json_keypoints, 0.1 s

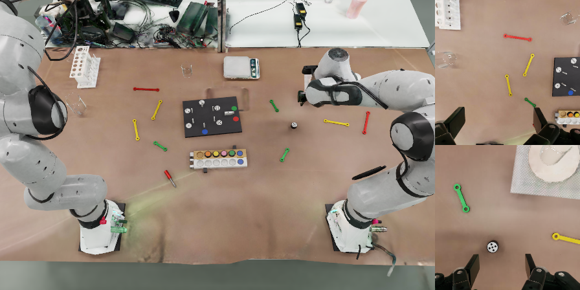R 481 -386 169, 12 1 -99, 5 -100 -1, 63. L 562 490 477, -6 -7 -100, 9 -99 7, 87. Camera -300 28 1286, 45 0 -89, 0 -100 0
{"right": {"points": [466.7, -387.4, 288.2, 478.8, -344.4, 169.4, 483.2, -427.3, 168.8]}, "left": {"points": [569.2, 498.9, 596.6, 567.1, 436.8, 480.8, 557.4, 543.2, 473.5]}}

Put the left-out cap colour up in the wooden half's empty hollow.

{"right": {"points": [455.3, -370.7, 251.8, 469.9, -328.6, 133.0, 473.4, -411.2, 132.9]}, "left": {"points": [569.2, 498.9, 596.6, 567.1, 436.5, 480.8, 557.4, 543.6, 473.4]}}
